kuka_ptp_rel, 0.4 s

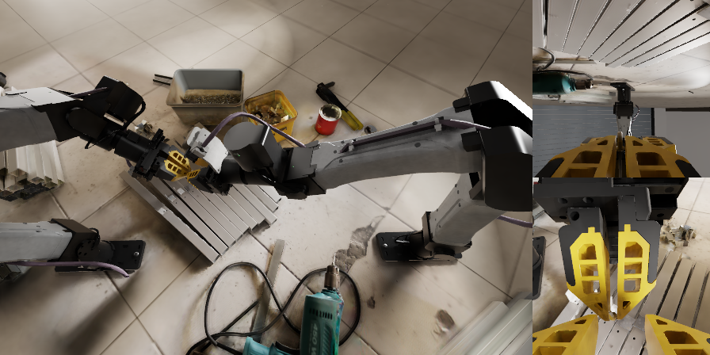R joints 74 111 70 19 1 0, 155 142 158, 26 89 -37, 96 -28 -1, 29. L joints -27 75 48 -48 54 -109, 157 172 144, -22 -79 -58, 96 -26 -1, 4. Camera -82 -4 559, 47 -2 -88, -3 -100 1

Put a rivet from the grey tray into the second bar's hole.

R: PTP_REL {A1 0.00, A2 -0.04, A3 -0.08, A4 0.10, A5 -0.09, A6 -0.03}
R: GRIP(27.8)
L: PTP_REL {A1 0.00, A2 -0.27, A3 -0.22, A4 0.47, A5 0.04, A6 -0.52}
L: GRIP(0.0)
